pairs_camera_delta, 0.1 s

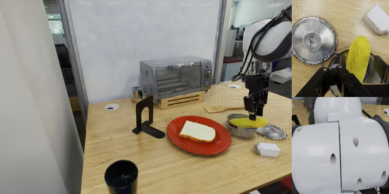R 438 75 609, 15 96 22, -84 24 -49, 52. Camera 433, -3 -91 -41

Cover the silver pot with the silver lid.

position x=+14 y=-34 z=-7 rotation rx=+3.2 ry=-11.0 rz=-0.1 grip=-6
